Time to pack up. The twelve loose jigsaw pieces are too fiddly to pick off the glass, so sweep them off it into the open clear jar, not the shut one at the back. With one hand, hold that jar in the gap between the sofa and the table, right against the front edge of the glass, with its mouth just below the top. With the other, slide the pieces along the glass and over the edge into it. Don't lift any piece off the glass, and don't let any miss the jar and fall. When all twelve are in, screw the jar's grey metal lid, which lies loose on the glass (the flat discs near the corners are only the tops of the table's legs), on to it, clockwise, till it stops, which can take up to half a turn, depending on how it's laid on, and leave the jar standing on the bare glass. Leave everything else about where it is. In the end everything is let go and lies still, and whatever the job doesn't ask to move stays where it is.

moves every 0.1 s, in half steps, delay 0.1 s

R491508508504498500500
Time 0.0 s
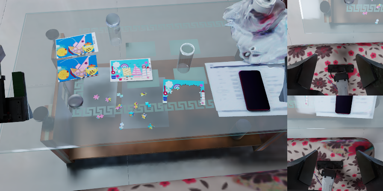C561 R593632323496588547600500508087 L422630309499588547600497507087

R481514517507498501500
R465528535517494504500
R449528548528494505500
R451518548533496505500
R449508559537496506500
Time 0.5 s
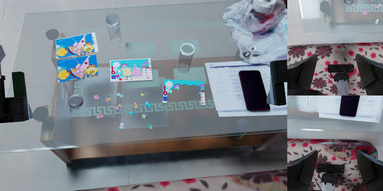C561 R588641326492588547599502513087 L422630309499588547600497507087

R449508568542496506500
R448514571540496507500
R446516571543498508500
R447510578545498509500
R446504576547498508500
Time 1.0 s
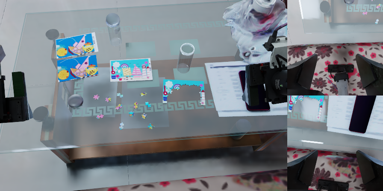C561 R577650334486580558598503520087 L422630309499588547600497507087

R447500580547498508500
R446498580550498509500
R447498580548498510500
R446498580548498510500
R443498584548498510500
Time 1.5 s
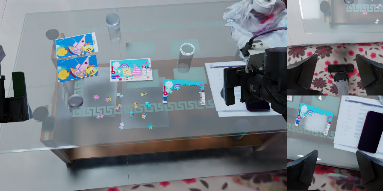C561 R566660344479568570597503526087 L422630309499588547600497507087

R443504584546498511500
R442514582543498509500
R442512582544498511500
R442506582544498511500
R446504580542498512500
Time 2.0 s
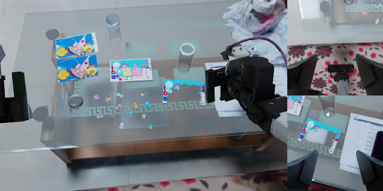C561 R555669355473554580595501532087 L422630309499588547600497507087

R451498574540498511500
R458496564535500511500
R470486550530500509500
R477486543526502509500
R483490536520502506500
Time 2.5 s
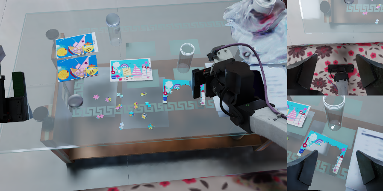C561 R548676365468542585594500535087 L422630309499588547600497507087

R485498531517502504500
R487504525512502503500
R488500523512502503500
R491496519512504503500
R491496519512504503500
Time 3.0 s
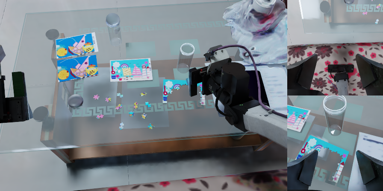C561 R546678369468538587594500535087 L422630309499588547600497507087

R491498519510502502500
R493502518508502503500
R494498516507502501500
R495490513510502502500
R495482513510502502500
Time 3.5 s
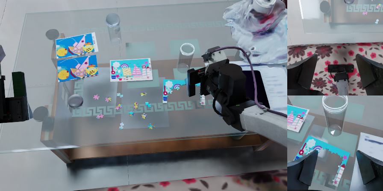C561 R545681370468538587594499535087 L422630309499588547600497507087

R495482513510502502500
R494486511508502503500
R494484511508502503500
R496486511507502501500
R497490508505502502500
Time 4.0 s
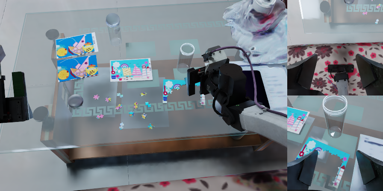C561 R545680371468536588594499535087 L422630309499588547600497507087

R498492505
R500494504
R499496503
hold
hold
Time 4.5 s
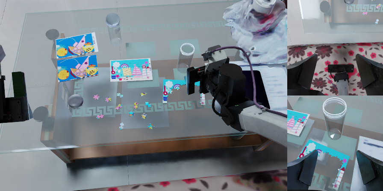C561 R545679372468534589594499534087 L422630309499588547600497507087

R495496509503500501500
R494496516505500502500
R486492532511498504500
R480488548516496506500
R474480561521494508500
R470476566524492509500
R470472566524490509500
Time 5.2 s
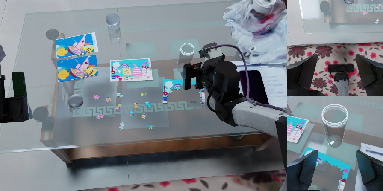C561 R542681379468528590594499534087 L422630309499588547600497507087

R471470563524490509500
R475472552518490507500
R477478543515490504500
R484482529510492502500
R487486521505492502500
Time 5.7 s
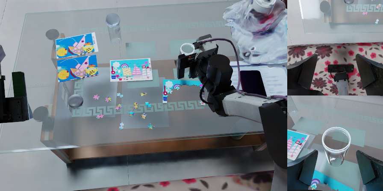C561 R537679390465517592593499536087 L422630309499588547600497507087

R493492509503494501500
R496494506503494501500
R496500502500494500492
R498500501500494500492
R496500502500494500484
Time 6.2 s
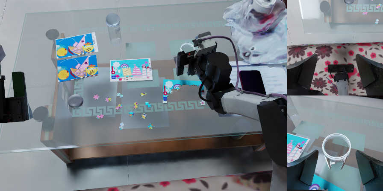C561 R536677392465515592593499536082 L422630309499588547600497507087

R498500501500494500484
R496500502500494500484
R496500502500496500484
R498500501500498500484
R502500499500500500484
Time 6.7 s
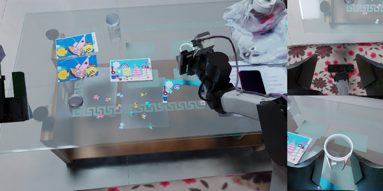C561 R535677392462515591592500539054 L422630309499588547600497507087

R503500501500500500484
R503502501500500500492
R504502500500500500492
R504490500500502500492
R503480501
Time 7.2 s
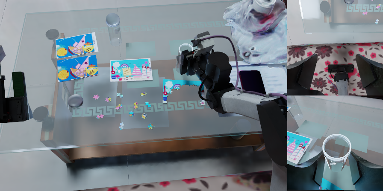C561 R535677392461515591592500539051 L422630309499588547600497507087

R503462501
R503442501
R504436498
R504432494
R506434493
R506442493
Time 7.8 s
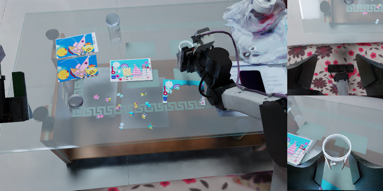C561 R535674393461516591592500539051 L422630309499588547600497507087

R504452494
R506458493
R504456494
R504454494
R505456496
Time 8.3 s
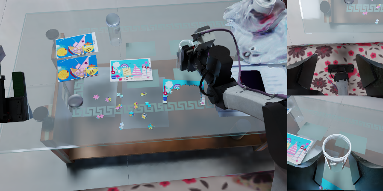C561 R535672392461517591592500539051 L422630309499588547600497507087

R501468497
R502488499
R502506499
R501512497
R502510499
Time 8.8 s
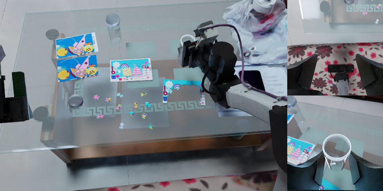C561 R535666392461514591592500539051 L422630309499588547600497507087

R500508500
R500506500
R500508500
R500506500
R500508500
R502506499
R503506501
R496508486499504498490
R488508472499506498490
R481508447499512498490
R469502424500516500490
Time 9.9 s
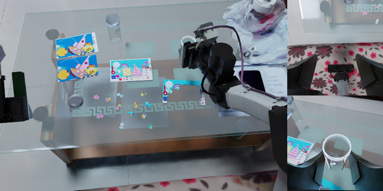C561 R535669391464517592593499537051 L422630309499588547600497507087

R467484425505516502490
R471472428509520505490
R479472431511524506490
R481478426509528507490
R476480421509528507490
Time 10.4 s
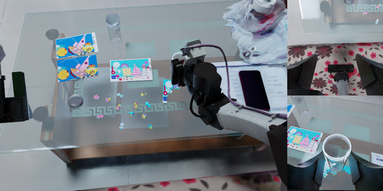C561 R527671375472520594596497529051 L422630309499588547600497507087

R478480420509528507490
R484480422509530507490
R488482422509528507490
R491484419507528506490
R493486418507526506490
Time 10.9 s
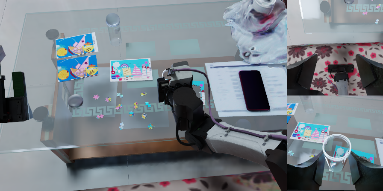C561 R519670358483518597598495518051 L422630309499588547600497507087

R495490417505522507490 L508504503
R497496414504518505490 L513508505
R499502413502514504490 L518512507
R498504411501512502490 L531516517
R498506411501510502490 L541518524
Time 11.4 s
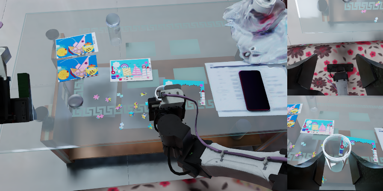C561 R513668341489514598599497511051 L424632310501589545600496505087

R502512410499508498490 L546518526505494502500
R504518409498508496490 L549518527506492504500
R505520411498508494490 L550516530508490503500
R503520411498510494490 L551518532508488503500
R504528413497510493490 L553522536508486503500
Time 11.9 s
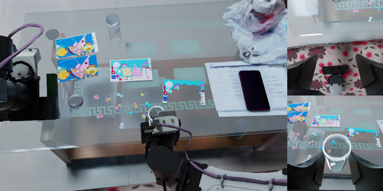C561 R507667323488512599599501512051 L436638314502591542600497502087

R504532413496508491490 L556528539506486504500
R506530430499508492490 L549528538505486502500
R504542450499508492490 L551534541503486503500
R501556467499508494490 L554538544503486503500
R499562477500506491490 L551534541503488503500
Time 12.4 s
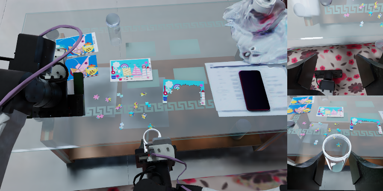C561 R504671308488513598599501511051 L449644318501590543600498503087

R493584483500504489490 L553536542503488503500
R490590491500502491490 L554536544503488503500
R489584496 L550534539503490503500
R488584497502500499490 L554536540503490503500
R487584495503498501490 L558534542505488502500
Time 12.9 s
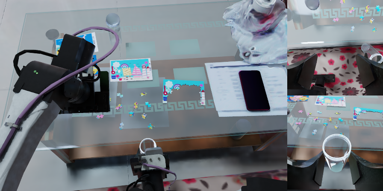C561 R501685306490514598599497511051 L461652324500591541600499504087

R491578493 L554530540505490502500
R495578493 L558530542505490502500
R498572494 L558524547507490501500
R500568496501496493490 L558516547509490500500
R503560497501496493490 L552512545511490500500
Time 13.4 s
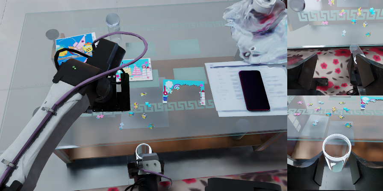C561 R498697306489513598599500511051 L473661329498593538600501505087

R501548497499496494490 L544508540511490500500
R503544497499496494490 L536504537511492500500
R503544497499498492490 L530500533509492500500
R503542497500496491490 L524498531509494500500
R503536497499496492490 L520496526509494500500
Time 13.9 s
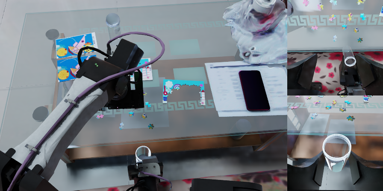C561 R498703306488513599599501512051 L481665332497592538600500506087

R501532497499496492490 L517496525507494501500
R501530497499496492490 L517498523507494501500
R501534497499496492490 L519498524507494501500
R501538497498496490490 L518500521507494501500
R501534497498496490490 L513496520507494501500
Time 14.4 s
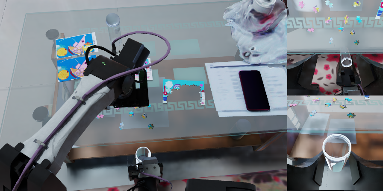C561 R498705307488512599599502512051 L484667334497592538600500507087

R501528497498496490490 L508494518507494501500
R501524497499496492490 L504492518507496501500
R501524497499496492490 L504490518507496501500
R501524497499496492490 L504490518507496501500
R504526498500496489490 L502492514505496502500
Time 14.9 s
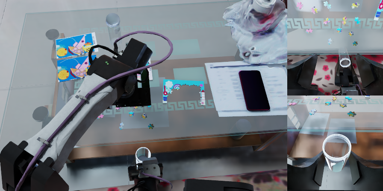C561 R498706307488512599599502512051 L485667335497592539600500507087

R504522498498498490490 L501498508
R499512498499498494490
R499504498
R500504500
R502504499
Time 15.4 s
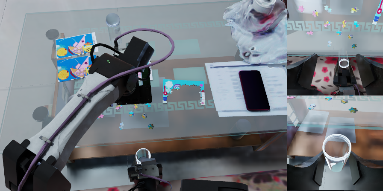C561 R498708306487513598599499513051 L486666337496591541600501509087

hold
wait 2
R512502503 L508510499500502500495
R524500505500504500490 L515520500497504499495
R537502510 L531544502496508500483
R548502514500506500490 L545566502493510499486
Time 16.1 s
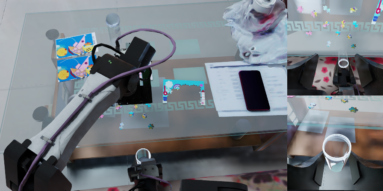C561 R498709306487513598599497513051 L487667337496591541600501508080

R541498513 L540560502493510499491
R525492517 L543568499493512499484
R512490517 L547572497490512498484
R507490517 L546574495490512498490
R508494514 L545578493488514498487
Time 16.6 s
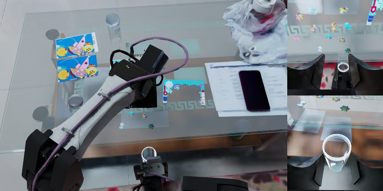C561 R503710308489513599599497511051 L495677339497592540600502503053

R509496511 L540568491489512496488
R508496509 L535558491489512496492
R508498508 L530552489491510495500
R509498507 L525548487489510496495
R509500505 L520542485491510495495
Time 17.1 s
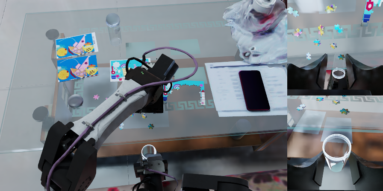C561 R502709310489513599599497512051 L502687339498593537600503499040

R509500505 L514540483491508495500
R511500504 L512540482490508498500
R511500504 L509540481490508498500
R511500504 L509538481490508498500
R507500501 L506538480490508498500
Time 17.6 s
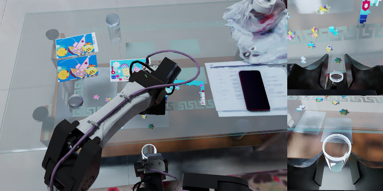C561 R503709310489513599599498511051 L504690340500593537600502497036

R504500500 L504536479490506498500
L501534478490506498500
L501532478490506498500
L502526480490506498500
L503522481490506498500
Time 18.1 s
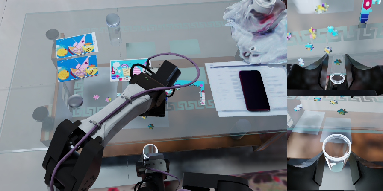C561 R504709310489513599599498511051 L504693339500593537600502497036

L503522481490506498500
L503520481490506498500
L501520482491506500500
L499514487494504501500
L499508494
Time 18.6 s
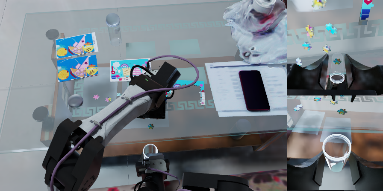C561 R504709310489513599599498511051 L504695337501594534600500496036

L501504497
hold
hold
hold
hold
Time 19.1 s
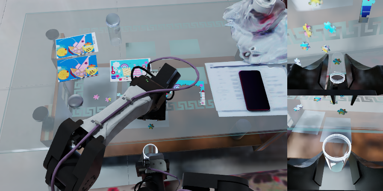C561 R504709310489513599599498511051 L505695337502594533600500494036

hold
R499498503 L500500500500500500474
R500498504 L501504497500500500474
R499498507 L501510497500500500484
R499498507 L500514496
R498498505 L500516496
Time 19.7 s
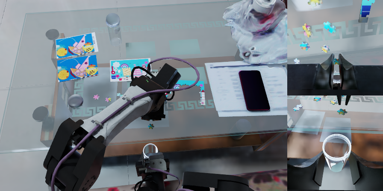C561 R504709311489513599599497511051 L505696336502594533600500494010

R497498503 L500514496
L501512493
L501512487
L499512478
L498512470
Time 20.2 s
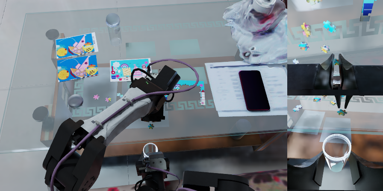C561 R504709311489513599599497511051 L504697336502594534600500494010

L498512461
L498514451
L498514444493500503500
L494514435488500503500
L491514430486500504500
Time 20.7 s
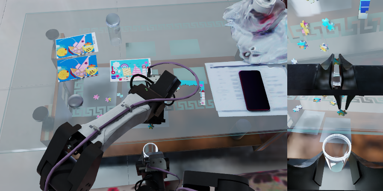C561 R504709311489513599599497511051 L505697335503592539600500493010

L488514427484498503500
L485514426484498503500
L484514424484498503500
L484514424483498505500
L483514425483498505500
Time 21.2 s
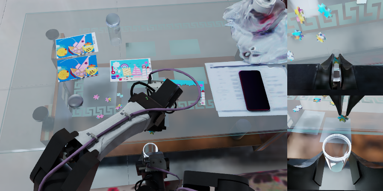C561 R504709311489513599599497511051 L506697329504591540600499492010

L482514423483498505500
L478514420483498505500
L479512422483498505500
L479510426483496505500
L478506429483496505500
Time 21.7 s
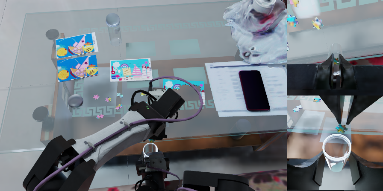C561 R504709311489513599599497511051 L506697322505592540600499491010

L476502430483496505500
L476500434483496505500
L474498441483496507500
L474494450483496507500
L477484462489496505500
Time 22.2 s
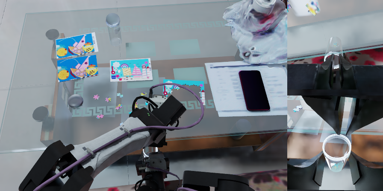C561 R504709311489513599599497511051 L506698316504593536600499491010

L482472479494494501500
L485462487496494500500
L488454503497494499505
L493446518499492498505
L494440551503484497513
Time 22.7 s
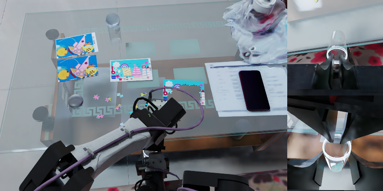C561 R504709311489513599599498511051 L504697313501595532600502490013

L486444574503474497510
L476466565500474500506
L466480563497468503509
L462484562495464504509
L468480562497464503506
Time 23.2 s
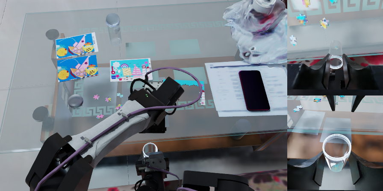C561 R504709311489513599599498511051 L505691325501594534600499501030

L463482571499466503500
L461486565500472504500
L465488550501478506500
L466492543499484507500
L468492538499488507500
